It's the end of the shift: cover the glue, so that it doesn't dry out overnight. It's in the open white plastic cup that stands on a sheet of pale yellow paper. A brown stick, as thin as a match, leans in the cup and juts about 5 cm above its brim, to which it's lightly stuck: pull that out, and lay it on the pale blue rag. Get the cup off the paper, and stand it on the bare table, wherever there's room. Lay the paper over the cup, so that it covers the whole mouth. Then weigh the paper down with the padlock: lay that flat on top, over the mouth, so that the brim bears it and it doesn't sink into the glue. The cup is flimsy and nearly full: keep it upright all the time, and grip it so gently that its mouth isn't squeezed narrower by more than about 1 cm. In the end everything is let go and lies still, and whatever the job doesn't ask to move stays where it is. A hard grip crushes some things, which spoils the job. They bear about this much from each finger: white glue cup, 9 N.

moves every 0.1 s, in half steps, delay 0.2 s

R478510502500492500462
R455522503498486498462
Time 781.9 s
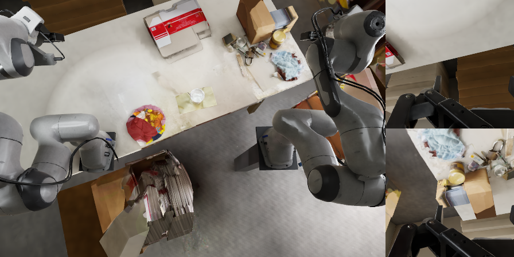C575 R625712404500587550400500499088e610671253 L358710400499586550400500497088e375671249

R413540505496472498465
R381554507496462496476
R350566510496454496486
R336574511496448496500
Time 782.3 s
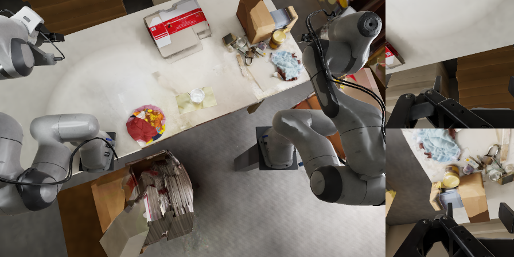C575 R618716403497588548400502492059e613670253 L358710400499586550400500497088e375671249

R328580510494444495500
R326582508494444495500
R327582504494442495500
R327582500493442493500
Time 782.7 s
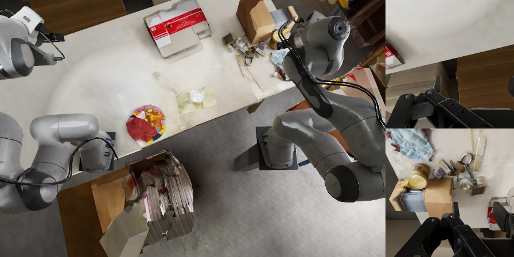C575 R595727404488589544406504467050e622666258 L358710400499586550400500497088e375671249

R328582494493442493500
R326582488493440493500
R327580482490440495500
R326576475490440495500
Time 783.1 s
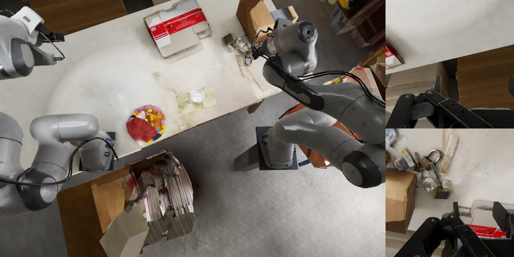C575 R570739402480591537419506441050e628656272 L358710400499586550400500497088e375671249

R326574469490440495500
R325574461491438493500
R326572451491438493500
R329572444491438493500
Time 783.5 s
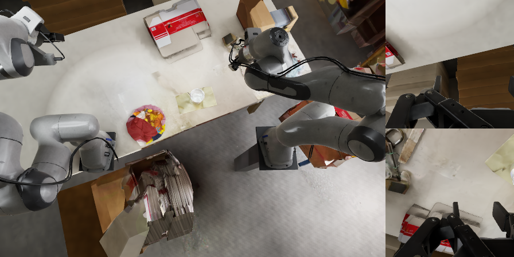C575 R545751396474593525441505419050e626647292 L358710400499586550400500497088e375671249

R330572436493440493500
R332572434492440495500
R340576437492444495500
R347578442492446495500
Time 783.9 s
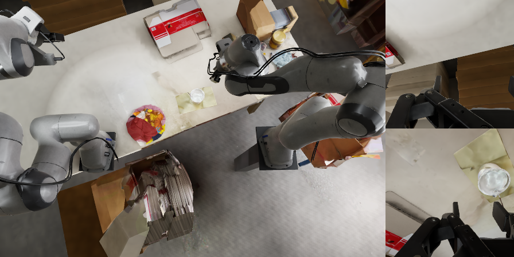C575 R522762385472595512469503405050e615643309 L358710400499586550400500497088e375671249

R373588462494460497500
R397596481496472500500
R426594498498484500500
R445588506500492502500
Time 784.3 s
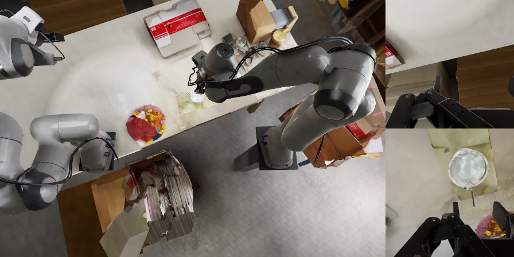C575 R503773375473596502493500400050e599644321 L358710400499586550400500497088e375671249

R457568509
R465548508
R471524507
R477506506
